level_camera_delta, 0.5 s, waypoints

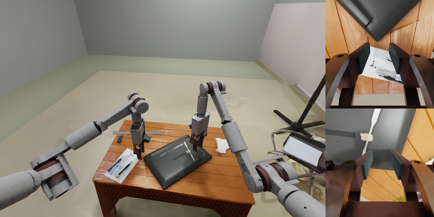R 179 589 544, 5 100 -3, 75 -2 66, 35. L -104 606 512, 1 100 0, -17 0 -98, 36. Base. Camera 655, 0 55 83, 100 -1 0

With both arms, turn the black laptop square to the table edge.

R558509489496444494501 L499499502500500500501 B500500500
